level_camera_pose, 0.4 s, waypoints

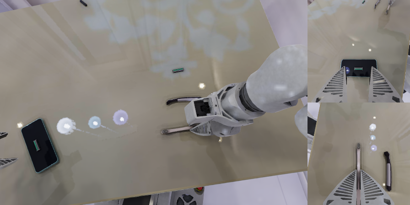R 64 554 91, -33 94 -5, -14 0 99, 7. L -454 471 26, 38 88 30, 53 6 -84, 71. Camera 580, -10 95 29, 99 10 0
R516639273467594495486500599007 L387618257538588530553506416071

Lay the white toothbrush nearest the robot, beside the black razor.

R515639273467594495486500599022 L387618257538588530553506416072
